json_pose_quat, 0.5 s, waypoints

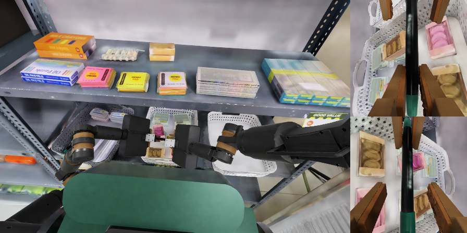R 381 6 141, 59 51 -63, 75 -4 66, 35. L 392 66 133, 41 -68 -61, -81 3 -58, 9. Camera -15 -17 697, 69 2 -72, 7 -100 4
{"right": {"position": [0.381, 0.006, 0.141], "rotation": [0.066, 0.585, 0.688, 0.424], "gripper": 0.035}, "left": {"position": [0.392, 0.066, 0.133], "rotation": [0.048, 0.539, -0.715, 0.442], "gripper": 0.009}}

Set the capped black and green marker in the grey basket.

{"right": {"position": [0.364, -0.001, 0.160], "rotation": [0.062, 0.585, 0.686, 0.427], "gripper": 0.072}, "left": {"position": [0.392, 0.067, 0.133], "gripper": 0.000}}
